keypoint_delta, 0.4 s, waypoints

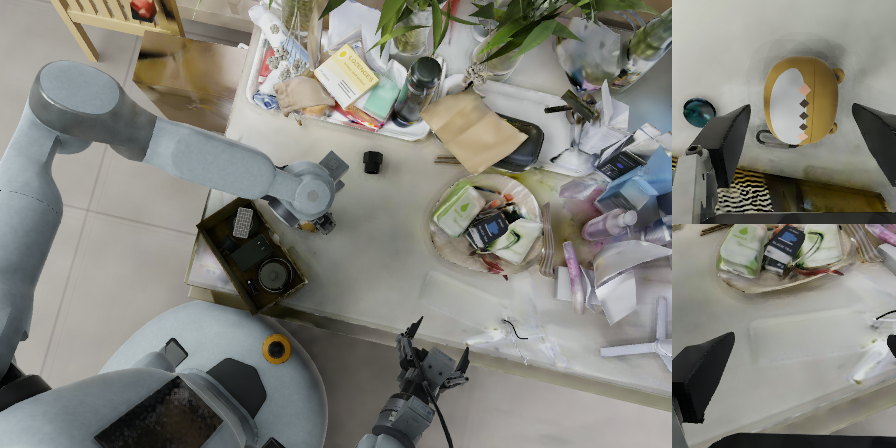R 198 1080 -67, 46 59 66, 83 -2 -56, 98. L -57 1181 169, 0 100 0, 74 0 -68, 70. Camera 1220, -1 99 13, 100 1 0

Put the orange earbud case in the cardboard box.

L499516500503500497496499503
